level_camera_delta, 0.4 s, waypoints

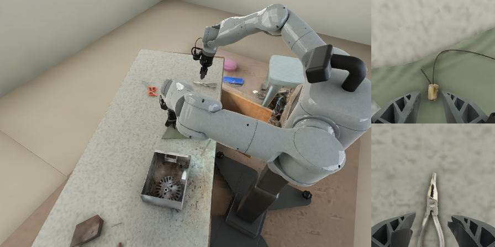R 107 784 1008, -16 99 3, 21 1 98, 43. L -51 827 657, -4 100 8, 53 -5 85, 22. Camera 853, 0 78 63, 100 0 0

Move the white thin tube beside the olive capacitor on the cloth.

R499500500500500500501 L520450490500520500501
